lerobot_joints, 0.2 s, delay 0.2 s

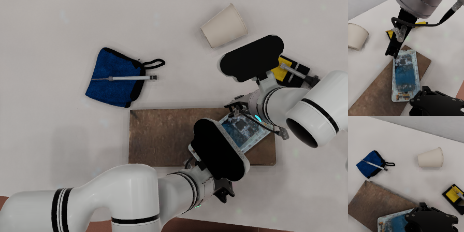R joints 33 117 -115 -83 27 73 20, 373 -59 54, 31 23 -92, 41 -91 -8, 0. L joints -38 -113 152 98 -23 -65 -36, 232 -27 48, 24 -33 -91, -81 -59 0, 0. Camera 151 -18 841, 24 11 -97, 2 -99 -11
{"right_j1.pos": 33.2, "right_j2.pos": 117.5, "right_j3.pos": -114.8, "right_j4.pos": -83.4, "right_j5.pos": 26.8, "right_j6.pos": 72.7, "right_j7.pos": 19.7, "right_grip.pos": 0, "left_j1.pos": -37.8, "left_j2.pos": -113.0, "left_j3.pos": 151.7, "left_j4.pos": 98.1, "left_j5.pos": -22.7, "left_j6.pos": -65.1, "left_j7.pos": -35.5, "left_grip.pos": 0}

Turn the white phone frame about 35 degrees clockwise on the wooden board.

{"right_j1.pos": 35.7, "right_j2.pos": 118.0, "right_j3.pos": -118.0, "right_j4.pos": -75.6, "right_j5.pos": 28.1, "right_j6.pos": 66.1, "right_j7.pos": 21.1, "right_grip.pos": 0, "left_j1.pos": -38.7, "left_j2.pos": -113.3, "left_j3.pos": 154.2, "left_j4.pos": 93.2, "left_j5.pos": -22.9, "left_j6.pos": -59.9, "left_j7.pos": -35.5, "left_grip.pos": 0}
